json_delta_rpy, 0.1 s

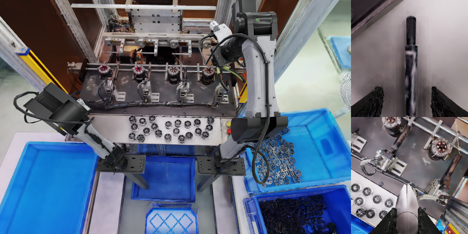R 300 -162 344, 40 23 -89, 49 -87 -1, 21. L 179 442 19, 16 -13 -98, -60 -80 0, 46. Camera -199 -24 856, 46 1 -89, 3 -100 0

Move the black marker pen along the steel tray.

{"right": {"grip": 0.00}, "left": {"position": {"x": -0.1, "y": 0.2, "z": -0.6}}}
